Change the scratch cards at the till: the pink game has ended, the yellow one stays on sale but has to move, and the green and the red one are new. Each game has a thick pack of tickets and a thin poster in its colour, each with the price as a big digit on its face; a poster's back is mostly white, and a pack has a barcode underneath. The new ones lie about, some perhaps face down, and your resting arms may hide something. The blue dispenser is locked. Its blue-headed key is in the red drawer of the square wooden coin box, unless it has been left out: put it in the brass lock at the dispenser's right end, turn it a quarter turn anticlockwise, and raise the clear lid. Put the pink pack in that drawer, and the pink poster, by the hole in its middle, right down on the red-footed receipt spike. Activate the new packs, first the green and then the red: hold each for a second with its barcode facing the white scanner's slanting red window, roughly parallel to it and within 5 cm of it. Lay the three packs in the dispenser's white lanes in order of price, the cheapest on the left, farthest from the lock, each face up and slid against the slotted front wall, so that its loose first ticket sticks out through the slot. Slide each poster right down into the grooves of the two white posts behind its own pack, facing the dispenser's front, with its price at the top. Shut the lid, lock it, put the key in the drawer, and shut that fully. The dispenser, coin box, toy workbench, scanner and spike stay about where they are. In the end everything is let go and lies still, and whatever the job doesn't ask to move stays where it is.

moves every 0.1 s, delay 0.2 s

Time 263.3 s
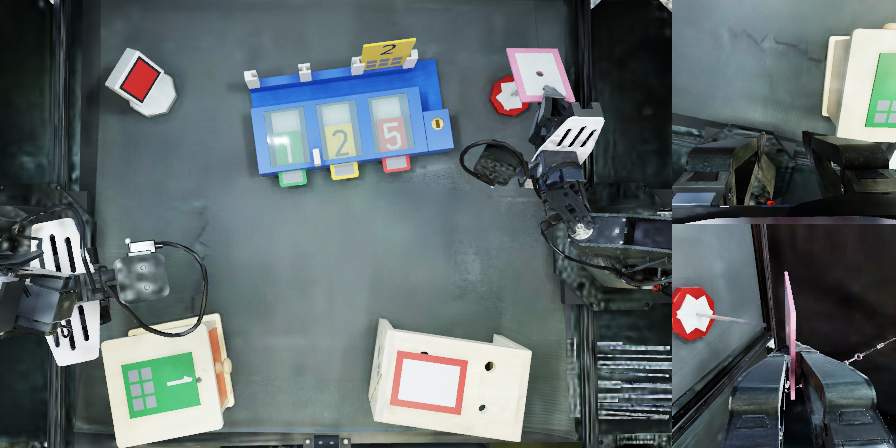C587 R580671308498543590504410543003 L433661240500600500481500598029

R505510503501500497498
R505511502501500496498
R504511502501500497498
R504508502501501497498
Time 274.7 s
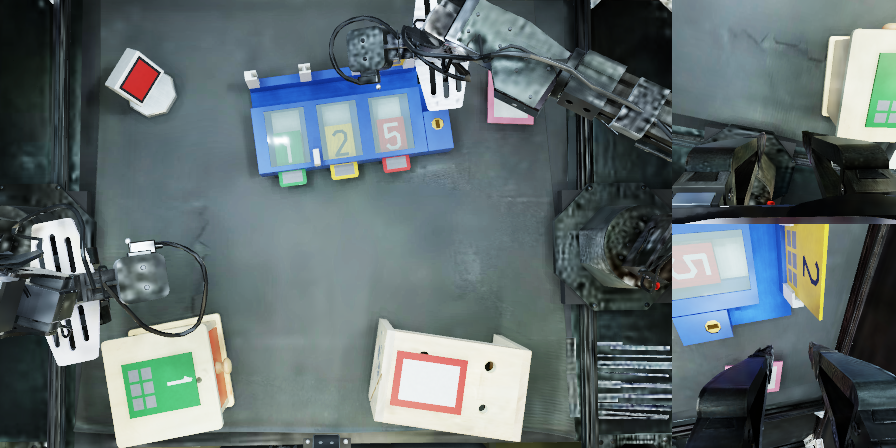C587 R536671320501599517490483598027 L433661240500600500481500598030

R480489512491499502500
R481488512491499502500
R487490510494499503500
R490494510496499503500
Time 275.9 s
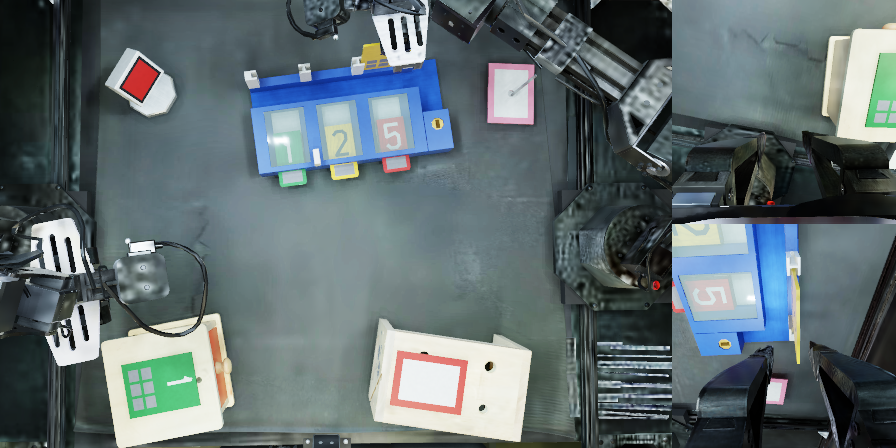C587 R527672324502600499489501599027 L433661240500600500481500598030

R499497505
R499497505
R499497505
R499496505
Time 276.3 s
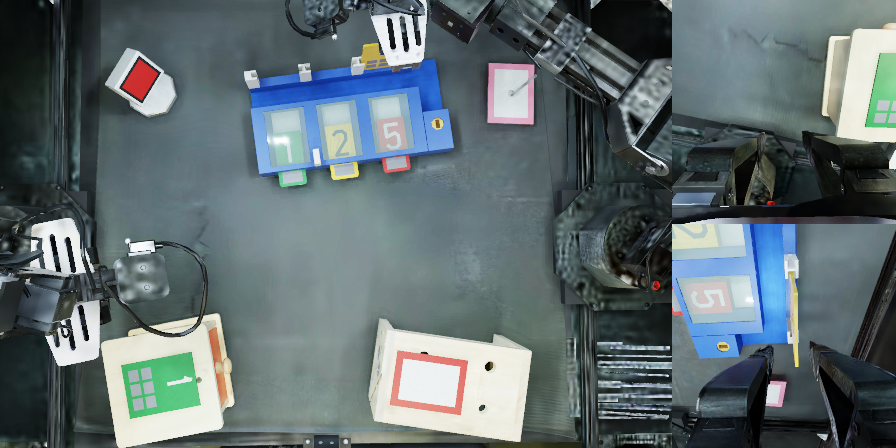C587 R527672324502600499489501599027 L433661240500600500481500598030

R500496504
R499497502
R499497502
R499497501
R499497500
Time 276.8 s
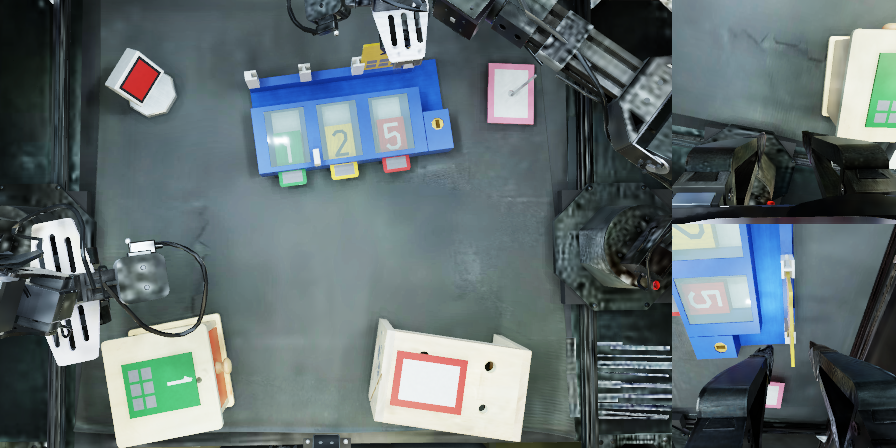C587 R527672325501600499489501599027 L433661240500600500481500598030

R499497501
R499497500
R499498500
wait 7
R501501500
R501502500
R501507501501499500500
R502512500
R503516500
R503517499
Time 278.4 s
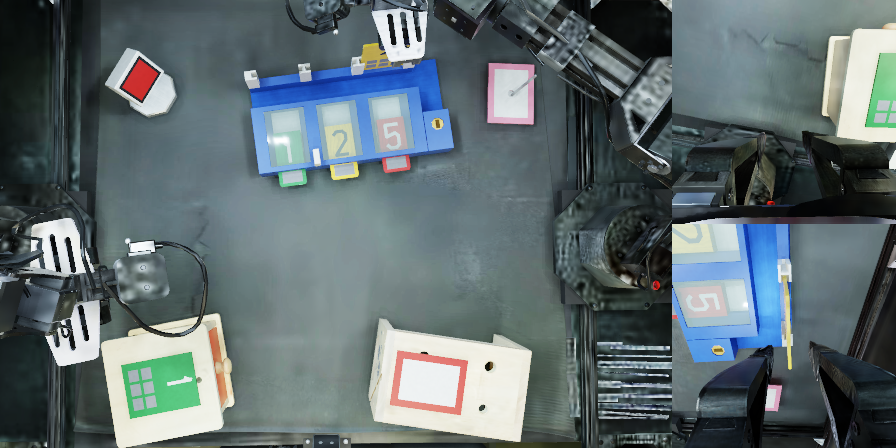C587 R526673326499600500488499599027 L433661240500600500481500598030

R504515499
R504514499
R504513499
R503513499
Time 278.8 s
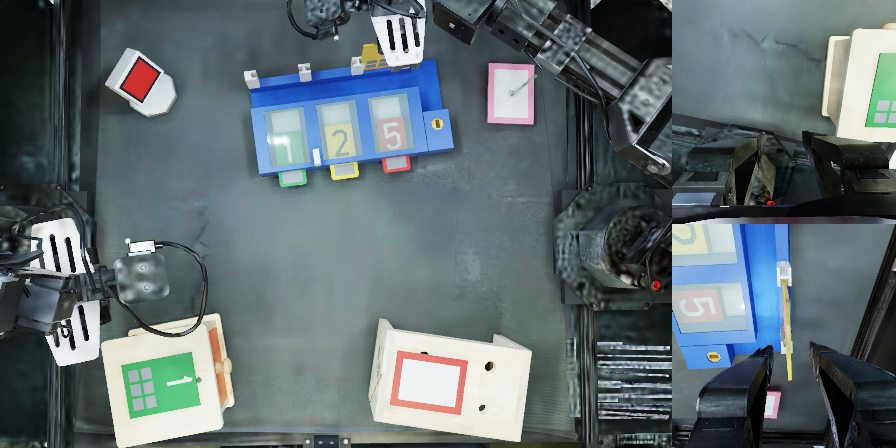C587 R526677326498600501488499599027 L433661240500600500481500598030

R503513499
R503512499
R503512499498499497500
R504513499498499497500
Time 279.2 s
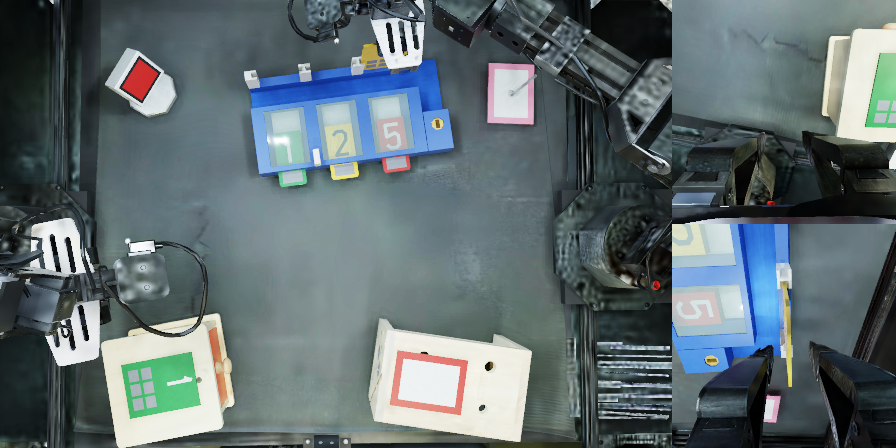C587 R526678326498600501488499599027 L433661240500600500481500598030

R503513498498500497500
R503513499
R504512498498500497500
R504512498498500497500
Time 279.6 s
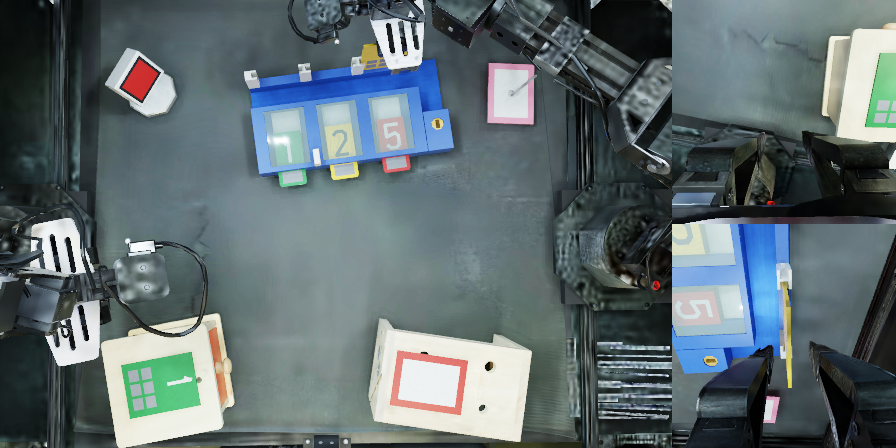C587 R526678326498600501487499599027 L433661240500600500481500598030

R503512498499500498472
R503512498499500498472
R503509499499500498485
R502506499
R502506499
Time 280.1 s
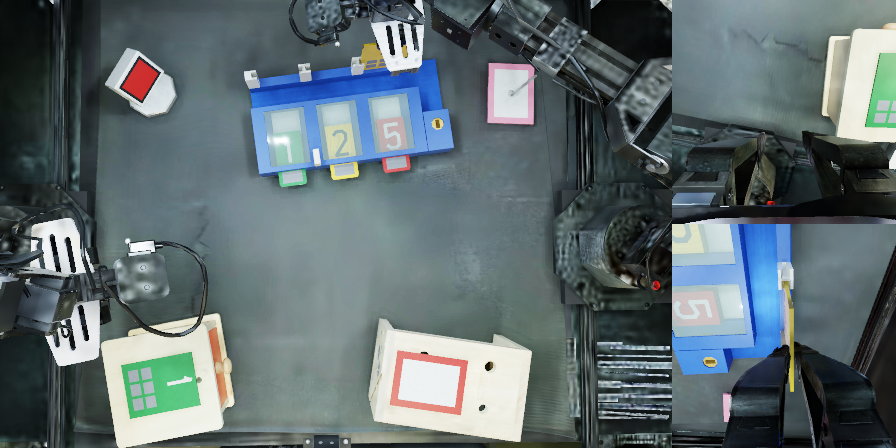C587 R527679326499600501487499599002 L433661240500600500481500598030

R502506499
R502506499
R502506499
R502506499
R502506499
R502506499
R502506499
R502506499
R502506499
R502506499
R502505499499500498508
R502504499
R501502500
R501499500
R500498500500500500500
R500496501
R500493501
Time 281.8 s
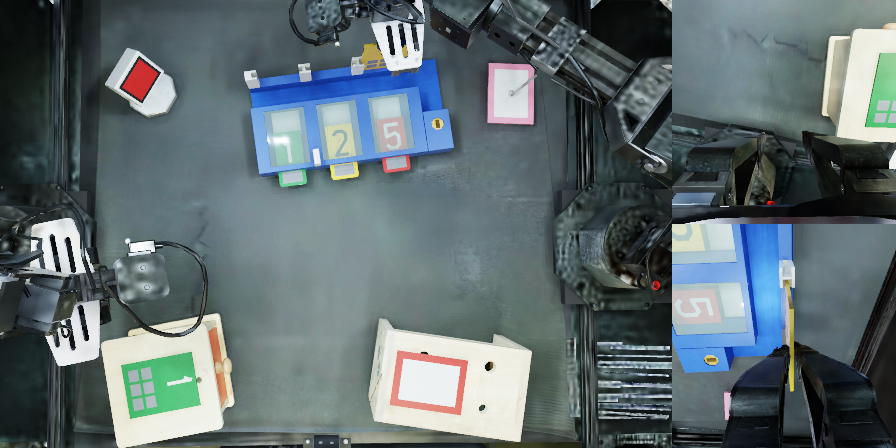C587 R527679325500600500487500599003 L433661240500600500481500598030

R499491501
R499492501
R499492501
R499491501
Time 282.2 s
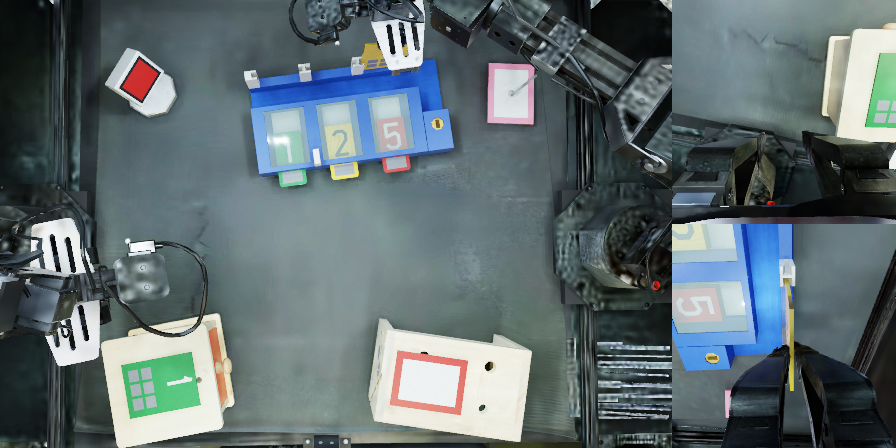C587 R527678325500600500487500599003 L433661240500600500481500598030

R499490501
R499491501
R499490501
R499489502
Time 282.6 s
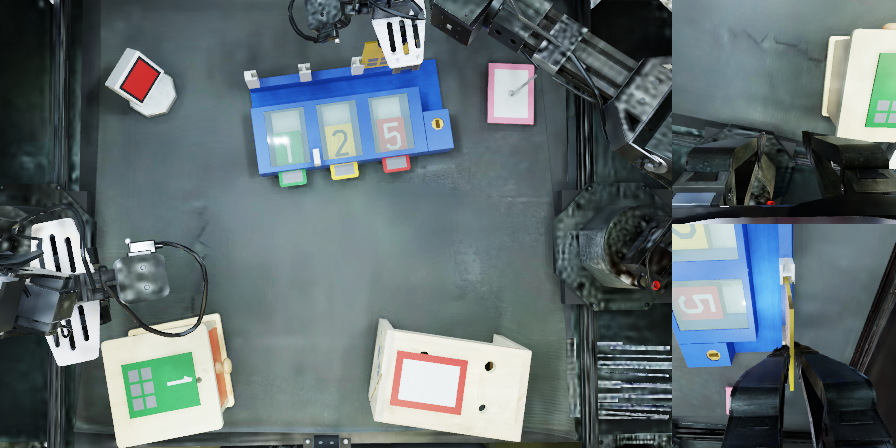C587 R527677326500600500487500599003 L433661240500600500481500598030

R499488501
R499489502
R499489501
R499488501
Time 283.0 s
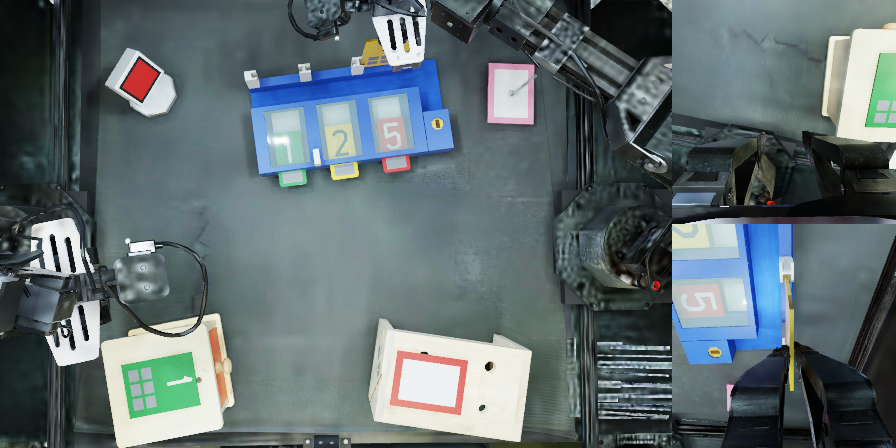C587 R527675326501600500487501599003 L433661240500600500481500598030

R499487501
R499488501
R499487501
R499486501
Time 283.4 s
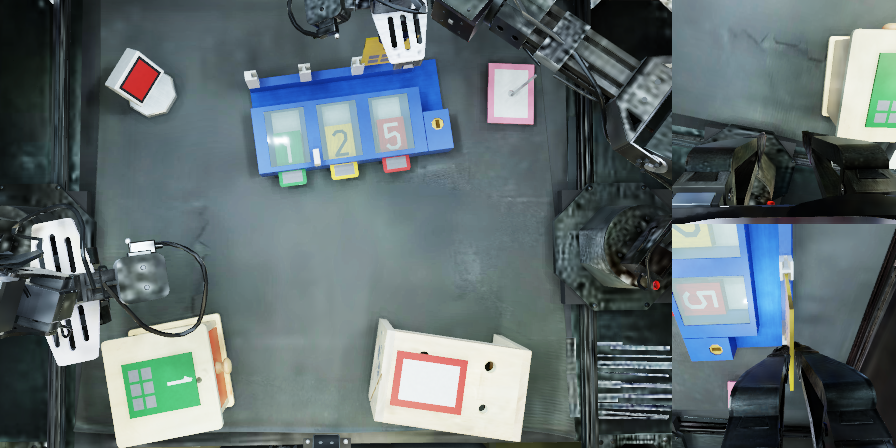C587 R527674326501600499487501599003 L433661240500600500481500598030

R499485501
R499487501
R499487501
R499486501
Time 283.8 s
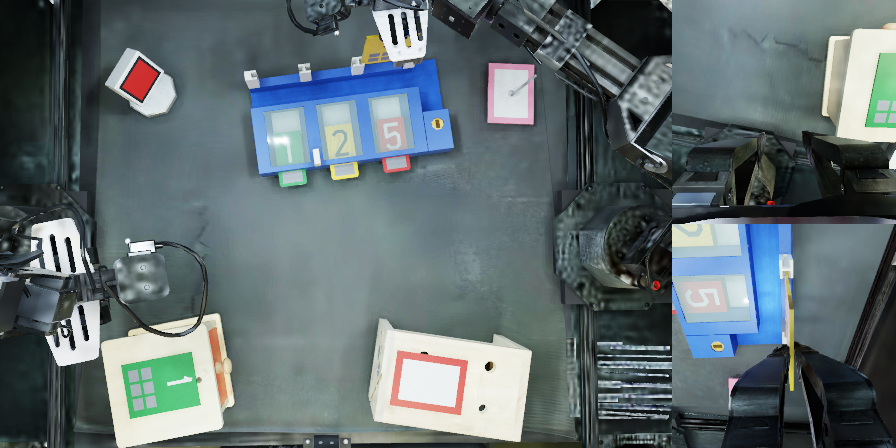C587 R527672326501600499487501599003 L433661240500600500481500598030

R499485501
R499486500
R500487501
R499488501
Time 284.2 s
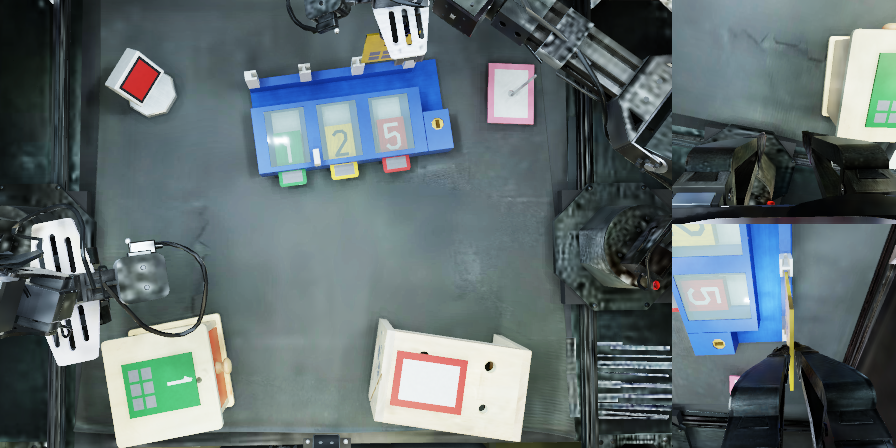C587 R527670326501600499487501599003 L433661240500600500481500598030

R498489501
R498490501502500502500
R499491501
R499491501
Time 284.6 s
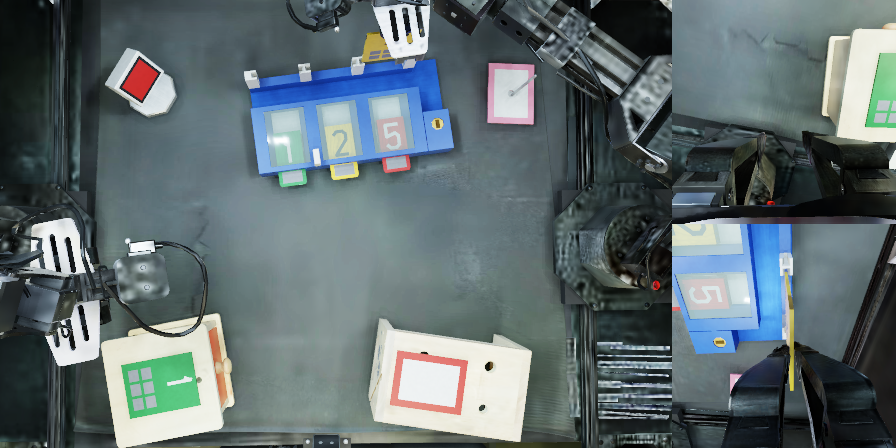C587 R527670326501600499487501599003 L433661240500600500481500598030

R499491501
R499493501
R499496501
R500498500
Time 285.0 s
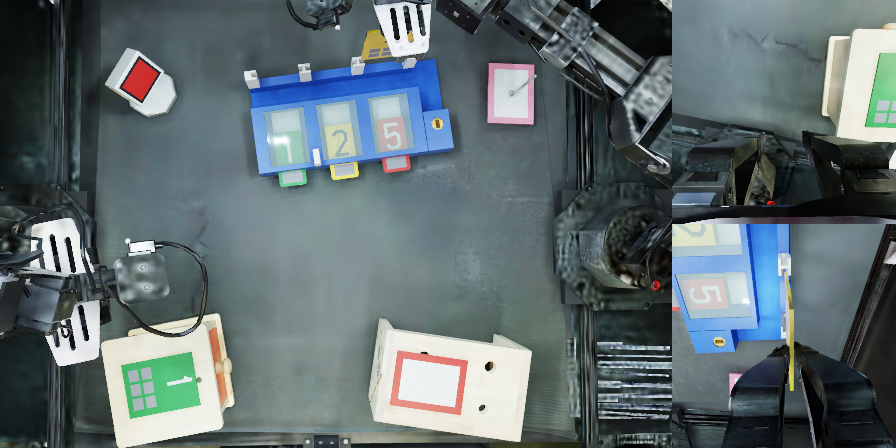C587 R527668326500600500487500599003 L433661240500600500481500598030

hold
hold
hold
hold
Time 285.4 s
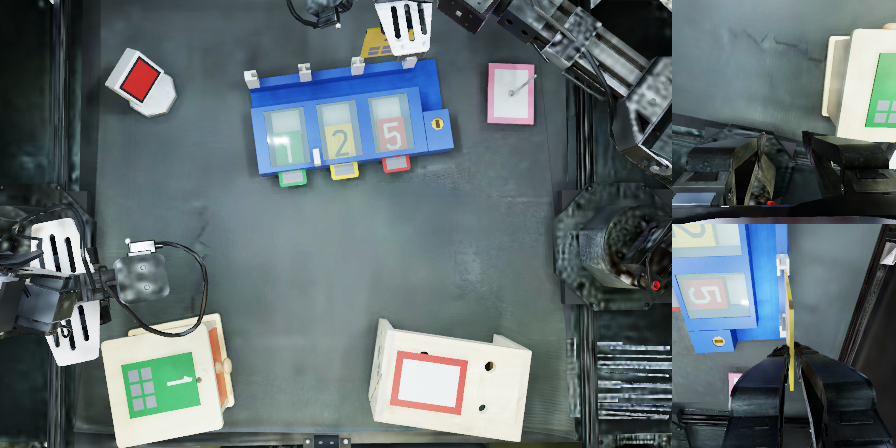C587 R527667326500600501487499599003 L433661240500600500481500598030

R497496499500500500490
R493492499
R485485497
R478483496
R470489493498500498498
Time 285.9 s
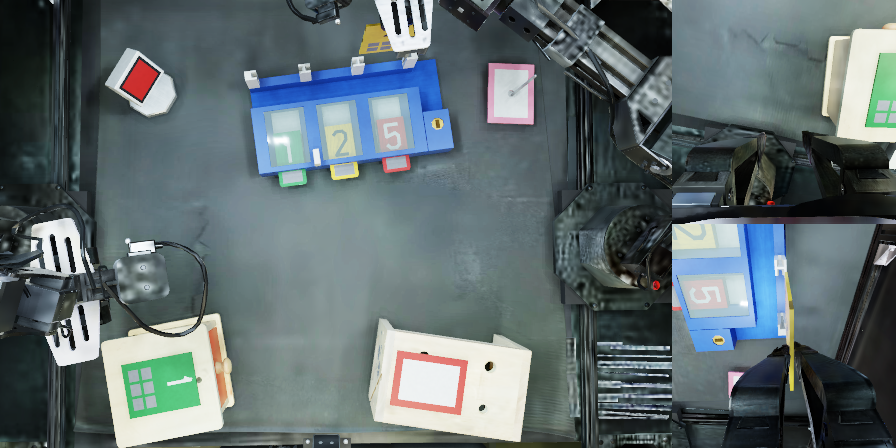C587 R525663327498600502488498599003 L433661240500600500481500598030

R467494492498499498498
R467505492498499498498
R471512493
R476516493
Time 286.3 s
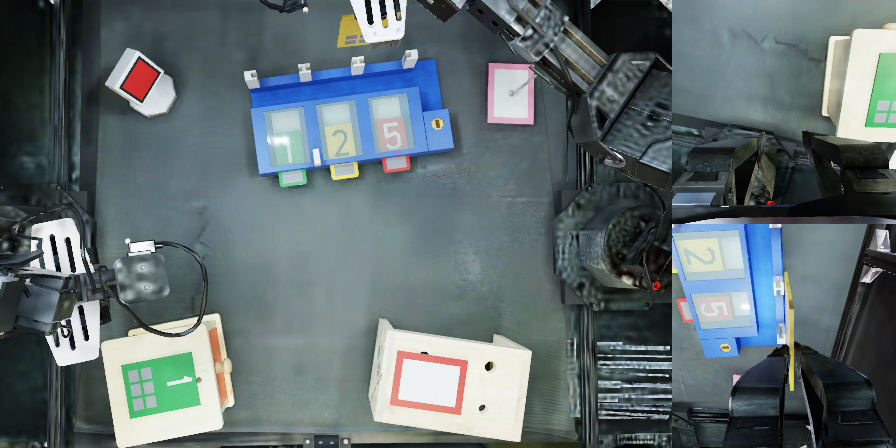C587 R516658325499600501488499599003 L433661240500600500481500598030

R484513494
R488513496
R490514496
R490515496
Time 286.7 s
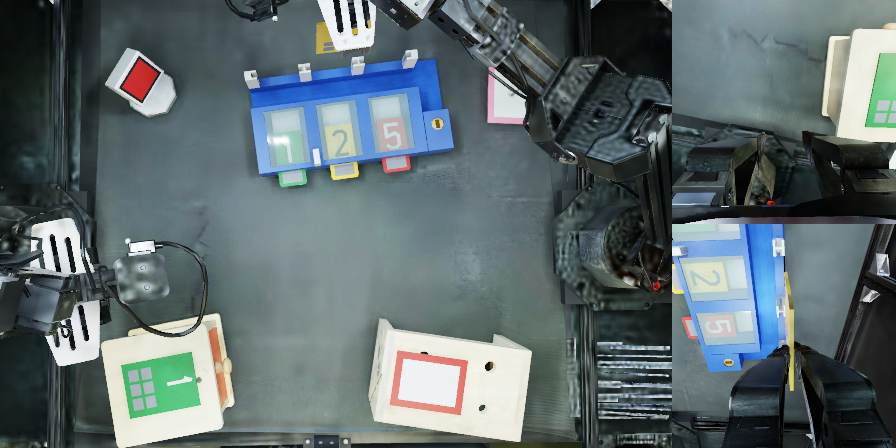C587 R509661324499600501488499599003 L433661240500600500481500598030

R491514496498500498498
R491513495
R494511495
R495511495
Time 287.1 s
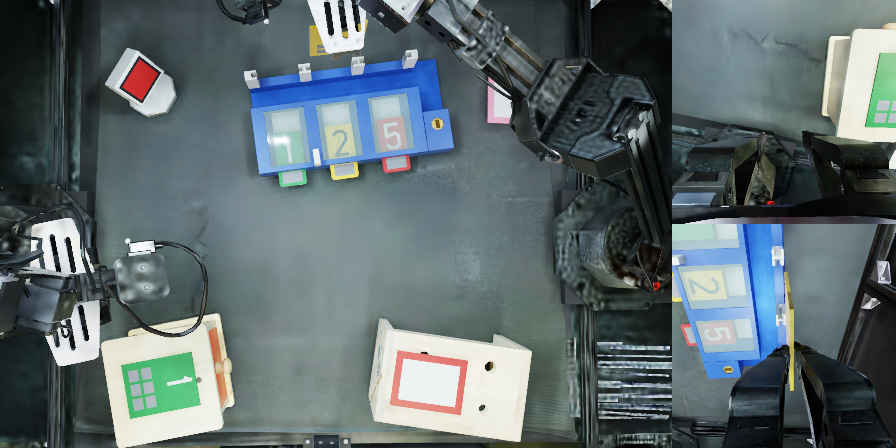C587 R508663324500600500489500599003 L433661240500600500481500598030

R496512496
R496512496
R497512496
R498510495
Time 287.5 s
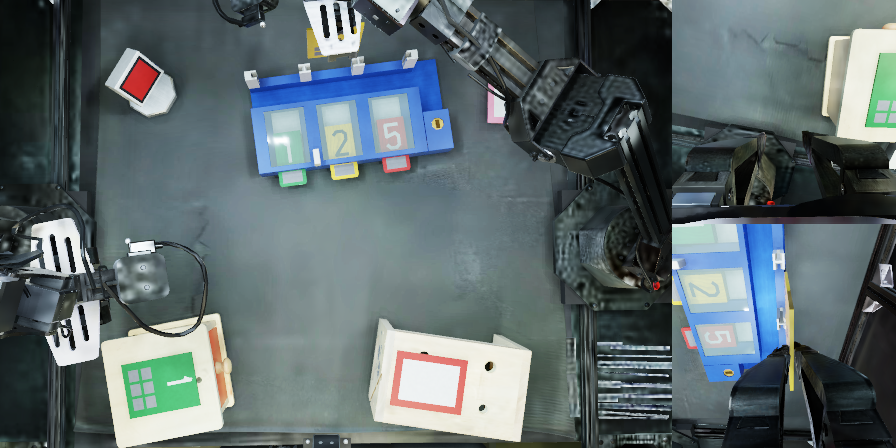C587 R507664324500600500488500599003 L433661240500600500481500598030

R498509495
R498507495
R498505495
R498503495
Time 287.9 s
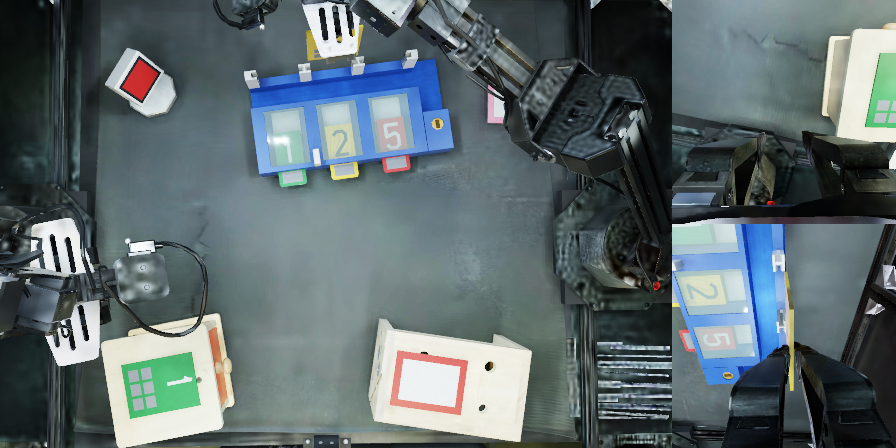C587 R507666324500600500488500599003 L433661240500600500481500598030

R498504495
R499503496
R499503497
R500502499
hold
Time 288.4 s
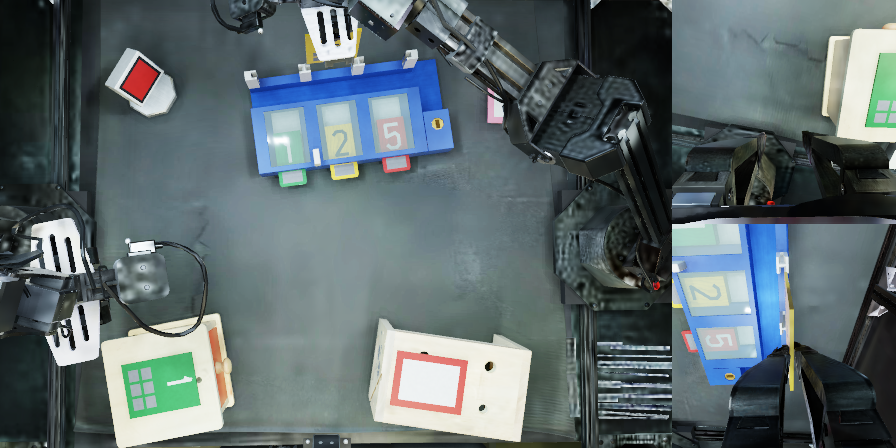C587 R506666323501600500488501599003 L433661240500600500481500598030

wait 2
R500502500500500500505
R500502500
R500503500
R500502500
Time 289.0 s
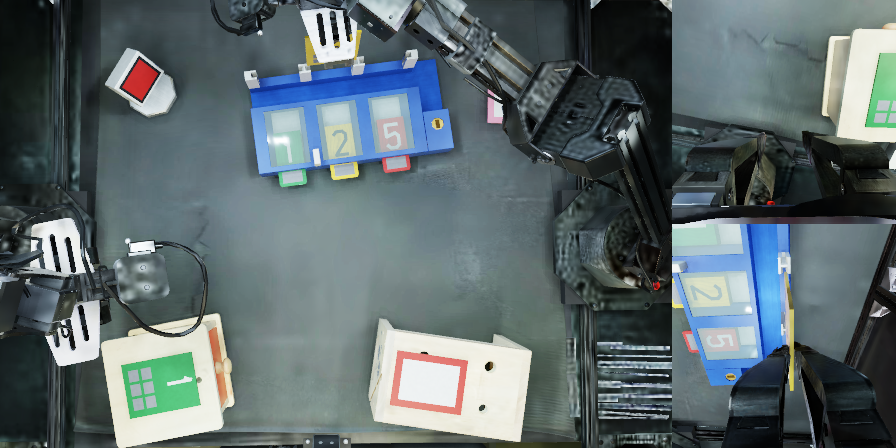C587 R506668323501600499488501599003 L433661240500600500481500598030

R500502500501499500500
R500500499
R500499499
R500499498
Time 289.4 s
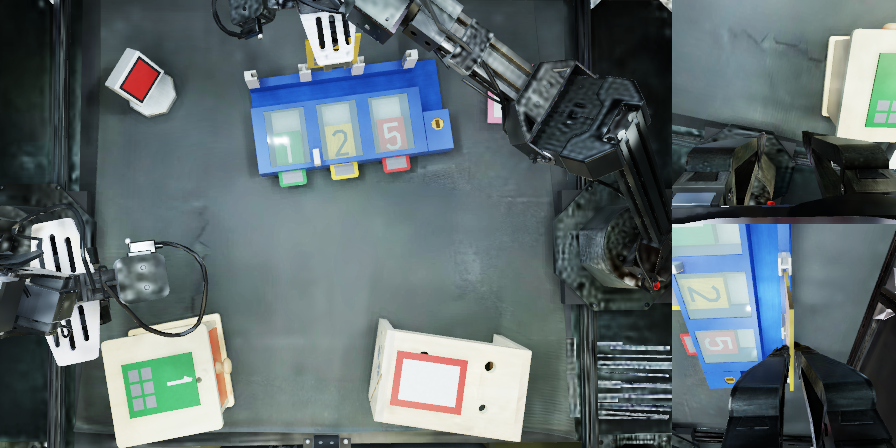C587 R506671323502600499488501599003 L433661240500600500481500598030

R501498500
R501498500
R500498500
R501498500
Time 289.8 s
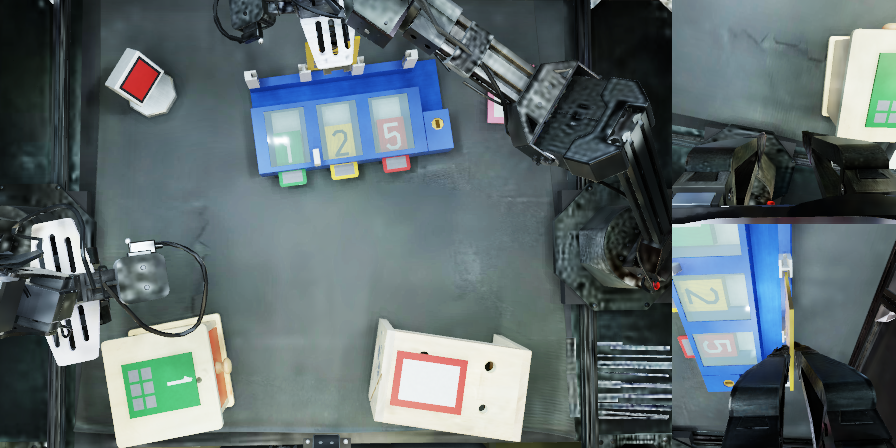C587 R506672323502600499488501599003 L433661240500600500481500598030

R501499500
R501500500
R500499500
R501499500
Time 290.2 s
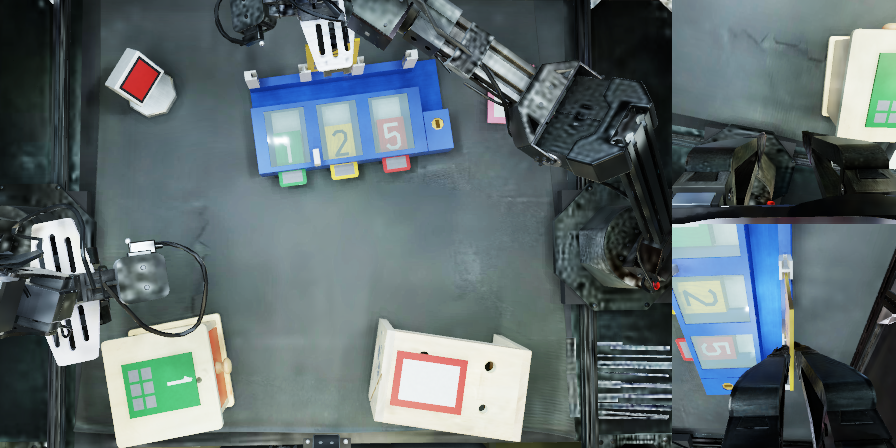C587 R506674323502600499488501599003 L433661240500600500481500598030

R501500500
R501500500
R501499500
R500499500
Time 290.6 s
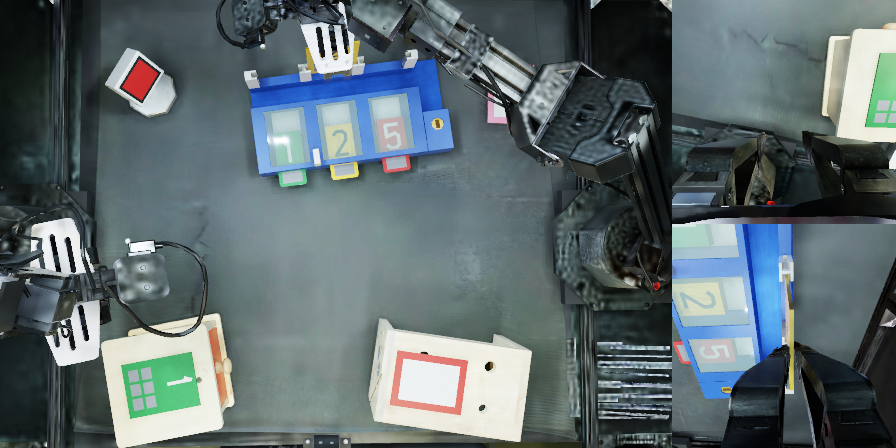C587 R506676323502600499488501599003 L433661240500600500481500598030

R501500500
R501500500
R501499500
R501499500
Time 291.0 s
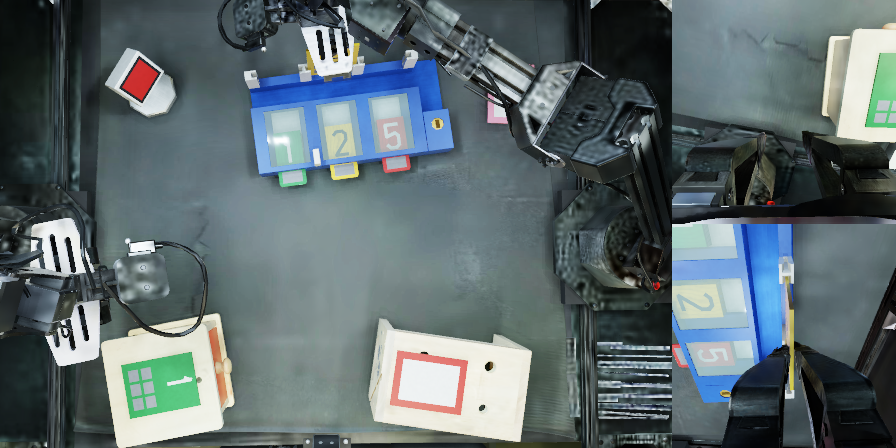C587 R506678323502600499488501599003 L433661240500600500481500598030

R500500500
R500500499
R500499500
R500502499
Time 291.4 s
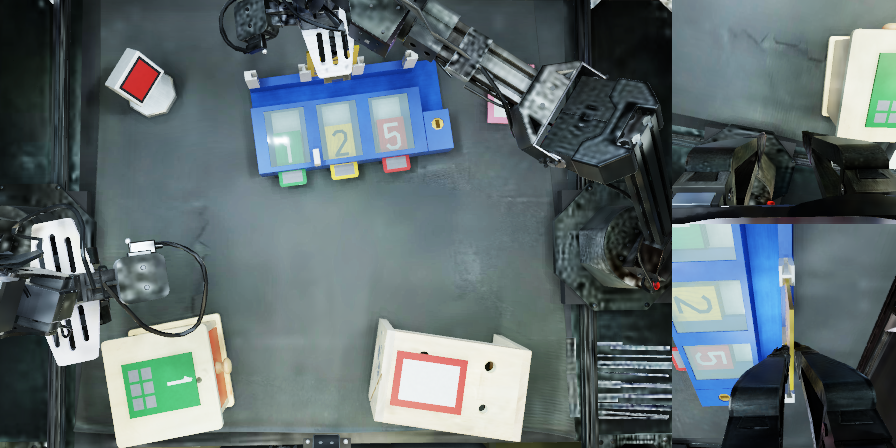C587 R506679323502600499488501599003 L433661240500600500481500598030

R500504499
R501506500
R501505500
R500500500
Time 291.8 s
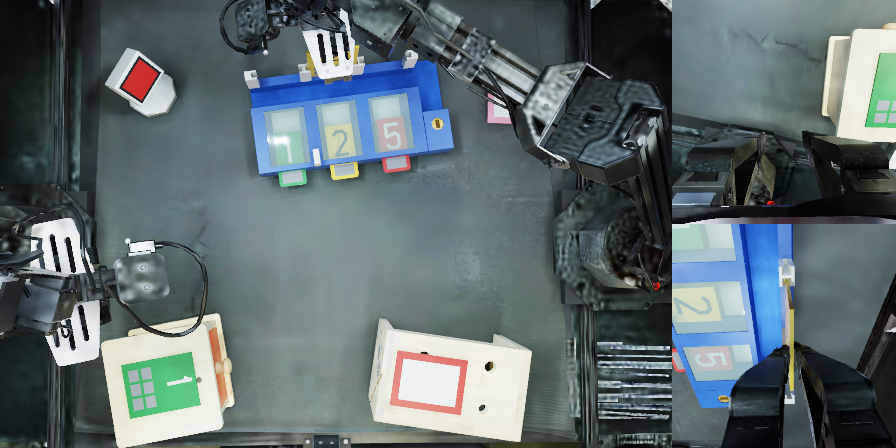C587 R506679323501600500488500599003 L433661240500600500481500598030

R500500500500500500500
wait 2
R500500500500500500519 L499501492
R501500501500500500519 L498503485
R500496500500500500513 L497506471
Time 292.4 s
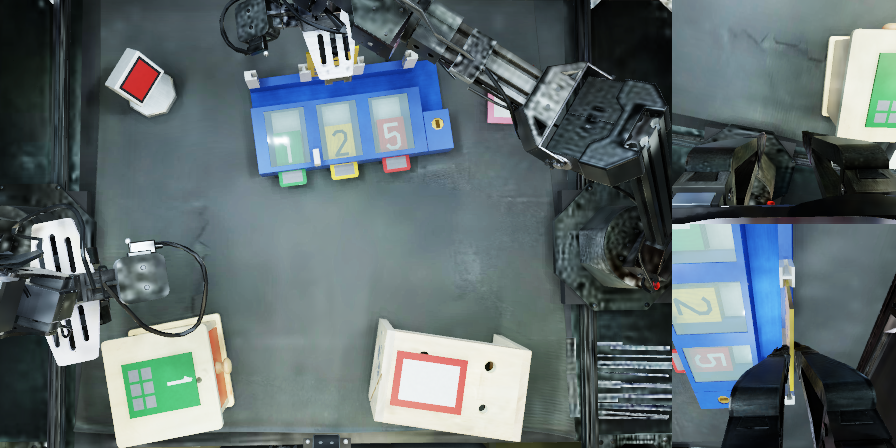C587 R506679323501600500488500599014 L432661239500600500480500598030

R500492500 L496509463500502500500
R500489501 L495509463
R499484501 L495509463
R499481501501499502500 L496509462501502500500
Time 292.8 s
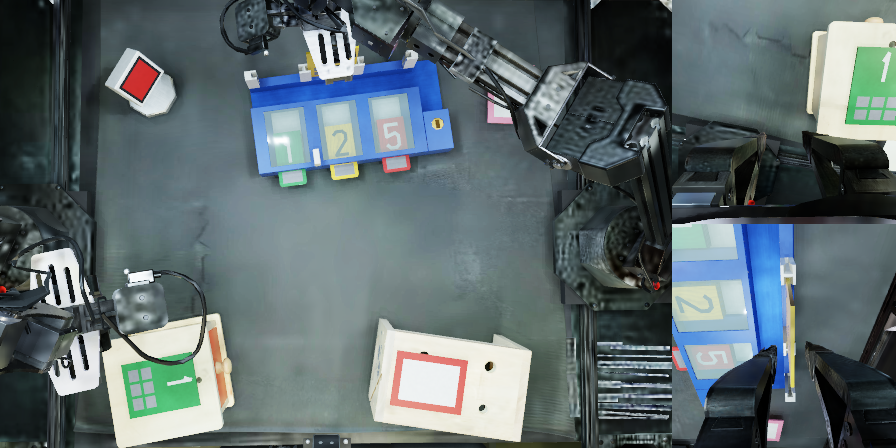C587 R506677322501600500488500599021 L431663227500600500481500598030

R499479501501499503500 L496509459
R499483501 L498504470
R501484502501497506500 L498505470
R503482503502496509500 L499506467
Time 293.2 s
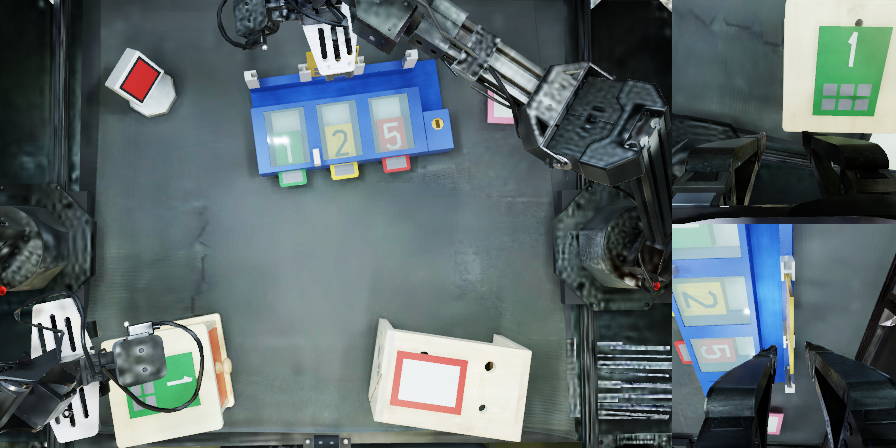C587 R506674322501600500488500599021 L430667217499600501483499599030

R505481503502495510500 L498507461
R508484504502494514500 L498512463
R510486505503492518500 L498515468
R508488505502495514500 L499511479
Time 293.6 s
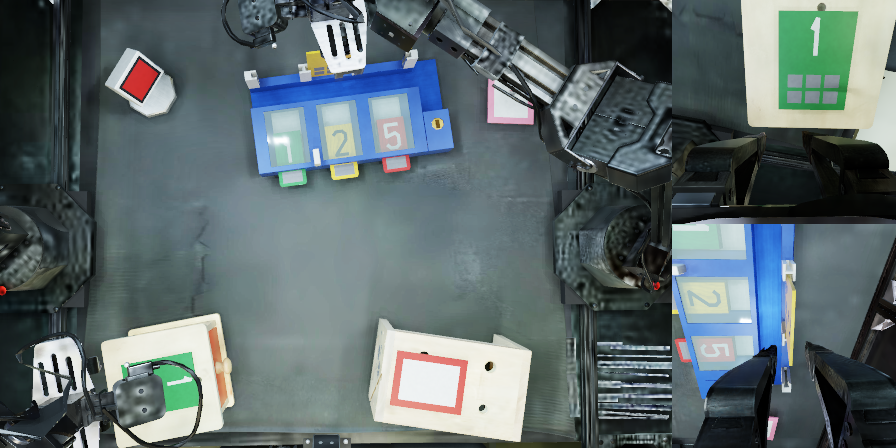C587 R507670322490600500481498598021 L429670205499600502482498598030

R509489505502494515500 L501508489
R510491503502492518500 L501508494
R511487504503491522500 L501506496
R512487505503491522500 L499504499
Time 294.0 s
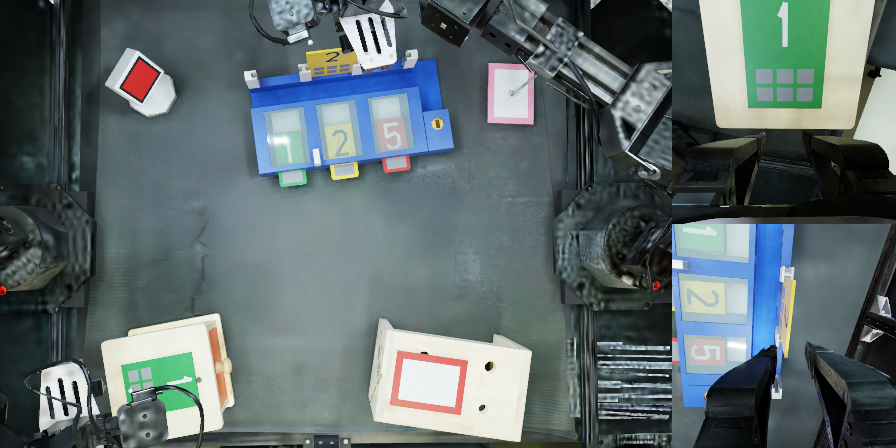C587 R510667322468595500471490595021 L429674200500600501482499598030

R512488506503492522500 L498502501
R510491504502493519500 L498501501
R508493503501495515500 L498501501
R506494501500496512500
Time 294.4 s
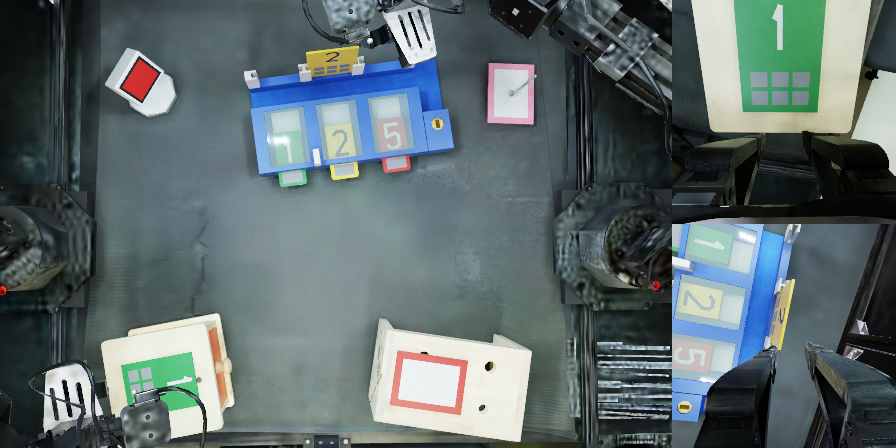C587 R514663324446584498463479591021 L429675200500600501482499598030

R505495501500496511500
R505495502500496511500
R506495503500497510500
R505496503500498509500
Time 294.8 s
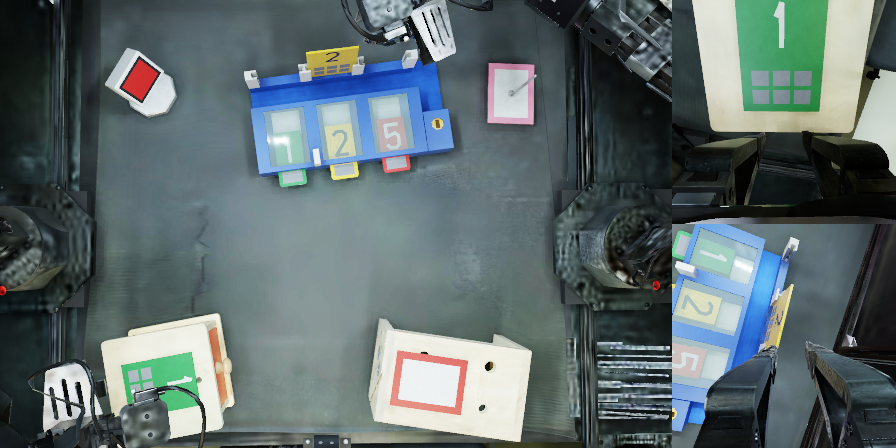C587 R516662324436577494460474588021 L429675200500600501482499598030

R505496502500498509500
R503498502500499506500
R502498502499500503500
R501499501
